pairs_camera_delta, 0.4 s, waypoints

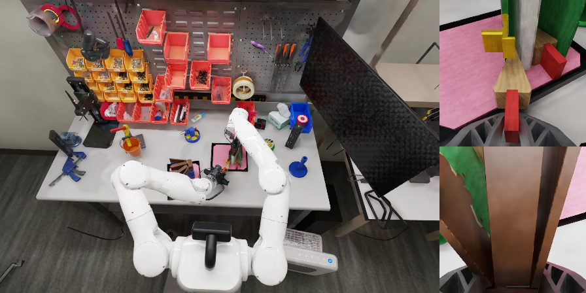R 109 -38 1299, 10 28 95, -93 -30 18, 32. L 17 143 1295, 41 -20 89, 85 44 -29, 10. Camera 1198, 1 -54 -84

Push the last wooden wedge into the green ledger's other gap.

R: position x=+0 y=+0 z=+0 grip=-32 | L: position x=-1 y=-3 z=+1 rotation rx=+0.3 ry=-0.1 rz=-0.2 grip=-10
